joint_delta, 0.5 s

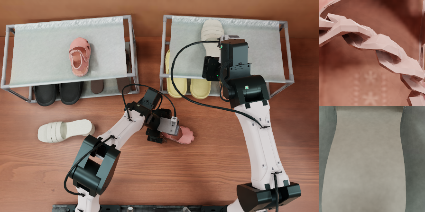R joints 11 109 115 -56 9 10, 494 -184 287, 65 -3 -76, -5 -100 0, 72. L joints -28 123 79 -38 34 76, 324 -26 21, -15 -56 -81, -96 27 -1, 91. Camera 152 6 969, 28 0 -96, 1 -100 0

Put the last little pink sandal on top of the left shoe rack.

R500500500500500500501 L501496497492494501450
